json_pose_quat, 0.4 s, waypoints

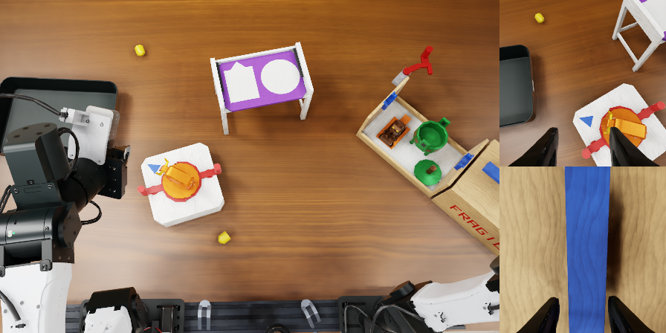R 207 -495 130, 16 15 -98, 70 -72 0, 35. L 268 240 249, 69 -18 -71, -25 -97 0, 36. Camera 29 22 903, 30 0 -95, -1 -100 0
{"right": {"position": [0.207, -0.495, 0.130], "rotation": [0.040, -0.921, -0.374, -0.101], "gripper": 0.035}, "left": {"position": [0.268, 0.240, 0.249], "rotation": [0.048, 0.916, -0.116, 0.380], "gripper": 0.036}}

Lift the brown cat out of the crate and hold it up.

{"right": {"position": [0.205, -0.501, 0.142], "gripper": 0.036}, "left": {"position": [0.267, 0.239, 0.250], "rotation": [0.050, 0.915, -0.112, 0.384]}}
